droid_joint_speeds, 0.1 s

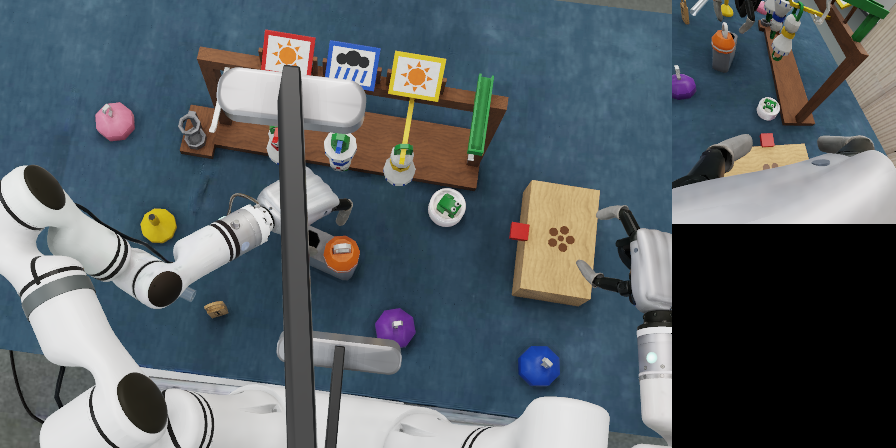R joints -6 -61 12 -111 -92 76 2, 308 -325 238, 43 70 -57, 89 -25 38, 61, tips -4 83 137, -14 135 153, -14 79 81, -30 80 71, -46 83 61. L joints -59 -76 3 -114 56 53 32, 307 48 126, -30 -47 -83, 80 -60 5, 50, tips 2 83 132, 20 129 149, 18 80 81, 34 81 71, 54 79 71. Camera -4 -1 1354, 26 3 -97, 11 -99 0

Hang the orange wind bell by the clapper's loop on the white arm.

[0.00, 0.00, 0.00, 0.00, 0.00, 0.00, 0.00, 0.41, 0.000, 0.000, 0.000, 0.000, 0.000, 0.000, 0.000, 0.000, 0.000, 0.000, 0.000, 0.000, 0.000, 0.000, 0.000, -0.33, 0.14, 0.09, -0.11, 0.00, -0.04, 0.44, 0.50, 0.000, 0.000, 0.000, 0.000, 0.000, 0.000, 0.000, 0.000, 0.000, 0.000, 0.000, 0.000, 0.000, 0.000, 0.000]
